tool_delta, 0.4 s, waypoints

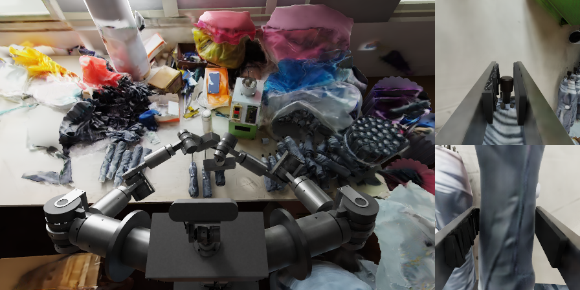R -17 1336 602, -2 98 20, 100 0 9, 48. L -30 1338 746, 55 81 20, 82 -57 7, 12. Camera 1422, -2 87 50, 100 2 0

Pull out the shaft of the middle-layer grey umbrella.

R484500505500500500457 L513497509500500500488
